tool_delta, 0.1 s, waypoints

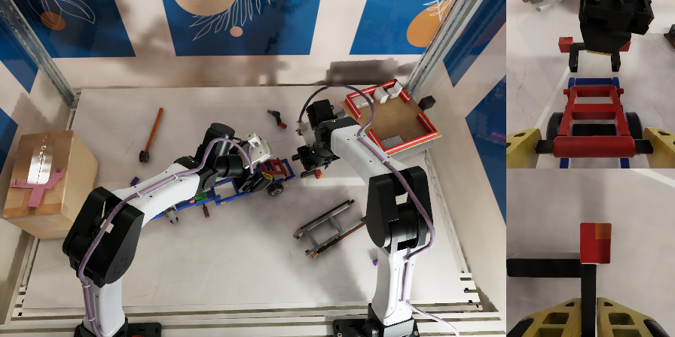R 170 866 491, -9 97 23, 93 0 36, 8. L 30 801 441, 76 57 31, 37 0 -93, 67. Camera 905, 0 88 48, 100 0 0

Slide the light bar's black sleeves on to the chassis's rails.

R502500499501502500492 L500500500501500500459
